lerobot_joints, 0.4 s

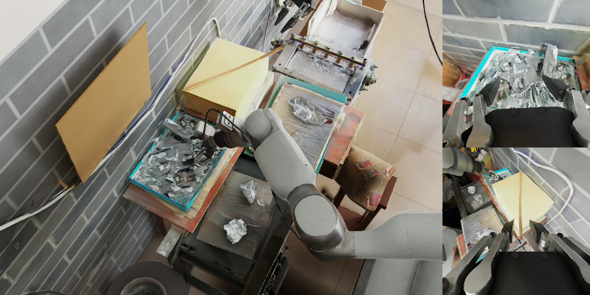R joints 16 36 -45 56 40 -24 -66, 666 -301 298, 35 57 -74, 85 -53 0, 35. L joints -4 -74 57 -58 -108 6 -57, 756 125 107, 68 20 -71, 29 -96 1, 85. Camera 338 692 1301, 24 -45 -86, -88 -48 0
{"right_j1.pos": 16.3, "right_j2.pos": 35.7, "right_j3.pos": -44.9, "right_j4.pos": 56.4, "right_j5.pos": 40.0, "right_j6.pos": -24.0, "right_j7.pos": -66.3, "right_grip.pos": 35, "left_j1.pos": -3.6, "left_j2.pos": -74.5, "left_j3.pos": 57.4, "left_j4.pos": -57.9, "left_j5.pos": -107.9, "left_j6.pos": 6.5, "left_j7.pos": -56.6, "left_grip.pos": 84}

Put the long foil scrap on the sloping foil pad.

{"right_j1.pos": 16.3, "right_j2.pos": 35.7, "right_j3.pos": -44.9, "right_j4.pos": 56.4, "right_j5.pos": 40.0, "right_j6.pos": -24.0, "right_j7.pos": -66.3, "right_grip.pos": 36, "left_j1.pos": -3.2, "left_j2.pos": -77.2, "left_j3.pos": 57.6, "left_j4.pos": -51.1, "left_j5.pos": -107.2, "left_j6.pos": 7.2, "left_j7.pos": -52.3, "left_grip.pos": 85}
